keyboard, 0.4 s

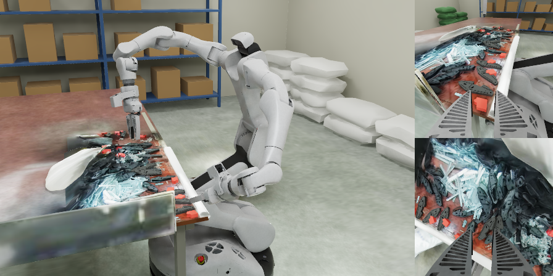R -345 616 1715, 9 98 -20, -63 21 75, 43. L -36 735 1329, -53 55 65, 77 0 64, 48. Base. Camera 828, 0 34 94, 100 0 0

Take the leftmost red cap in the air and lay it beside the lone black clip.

L> r10 s1 z2
